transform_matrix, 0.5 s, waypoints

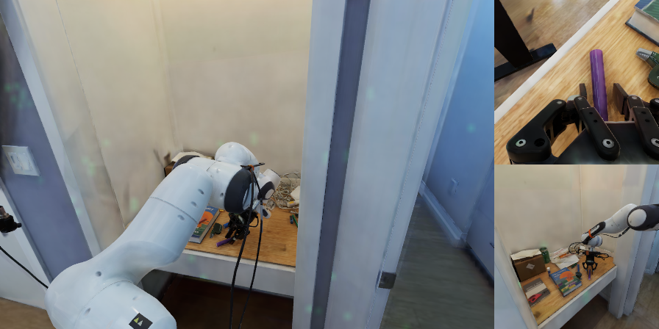R 561 212 17, -58 31 -76, 47 88 0, 37. Camera -88 -355 764, 74 53 -42, 57 -82 -3
matrix: -0.666 0.475 -0.576 0.561 0.361 0.880 0.308 0.212 0.653 -0.002 -0.757 0.017; gripper: 0.037

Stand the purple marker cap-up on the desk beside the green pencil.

matrix: -0.669 0.477 -0.571 0.562 0.362 0.879 0.309 0.212 0.649 0.000 -0.761 0.017; gripper: 0.033
